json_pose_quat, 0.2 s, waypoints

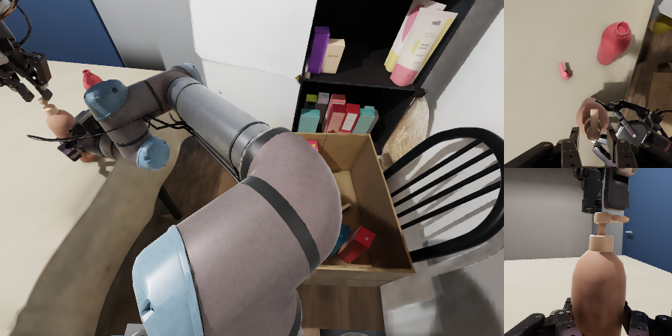R 503 498 95, 37 91 -18, 93 -38 -1, 56. L 508 499 218, -3 2 -100, 11 -99 -2, 37. Camera 72 -12 559, 57 3 -82, 2 -100 -2
{"right": {"position": [0.503, 0.498, 0.095], "rotation": [0.359, -0.640, -0.426, -0.528], "gripper": 0.056}, "left": {"position": [0.508, 0.499, 0.218], "rotation": [0.010, -0.998, -0.054, 0.016], "gripper": 0.037}}

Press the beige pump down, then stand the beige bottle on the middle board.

{"right": {"position": [0.504, 0.499, 0.109], "rotation": [0.360, -0.637, -0.426, -0.532], "gripper": 0.016}, "left": {"position": [0.509, 0.498, 0.236], "gripper": 0.000}}
